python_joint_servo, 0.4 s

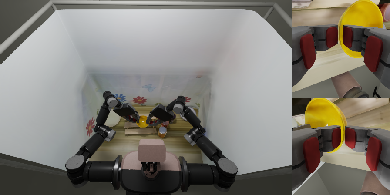R joints -29 111 -130 70 50 -98 -100, 412 14 204, -4 52 -85, -31 -82 -49, 14. L joints -151 -108 112 -74 -41 118 -49, 431 113 197, -4 -44 -90, -7 -89 44, 13. Camera -84 18 1314, 57 2 -82, 2 -100 0
right.servo_j([-0.514, 1.930, -2.269, 1.221, 0.880, -1.716, -1.747])
right.gripper.move(0.014)
left.servo_j([-2.629, -1.881, 1.949, -1.297, -0.707, 2.060, -0.863])
left.gripper.move(0.013)

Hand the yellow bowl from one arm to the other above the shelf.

right.servo_j([-0.514, 1.930, -2.269, 1.222, 0.880, -1.714, -1.746])
left.servo_j([-2.627, -1.876, 1.951, -1.299, -0.713, 2.058, -0.864])
left.gripper.move(0.031)
